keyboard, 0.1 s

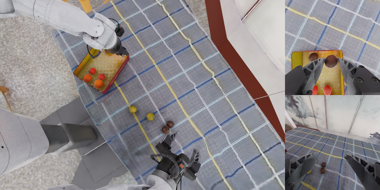R 146 632 -38, 56 56 61, 74 0 -68, 79. L -115 796 380, 14 97 19, 83 -1 -56, 37. Camera 878, 0 98 20, 100 0 0

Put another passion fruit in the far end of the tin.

L> f8 w1 x4
